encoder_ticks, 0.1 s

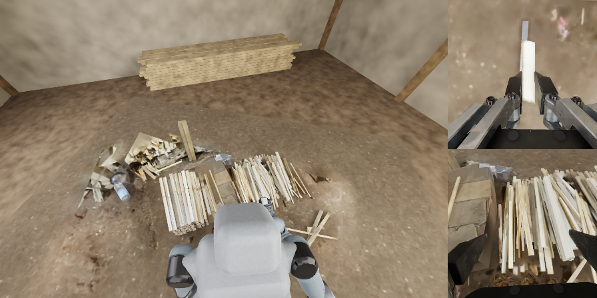R joints -90 66 22 116 22 -27 10, 424 -209 245, 81 12 -57, 14 -99 -1, 101. L joints 73 -81 14 -97 -70 21 -76, 257 34 73, 24 9 -97, 36 -93 0, 15. Camera -67 44 1472, 63 -2 -78, -7 -100 -3
1018,2802,2296,3365,2297,1746,2157,101,2875,1126,2211,943,1255,2282,1179,15

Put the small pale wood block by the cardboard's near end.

1018,2802,2296,3365,2297,1746,2157,101,2809,1115,2247,1014,1230,2274,1192,0
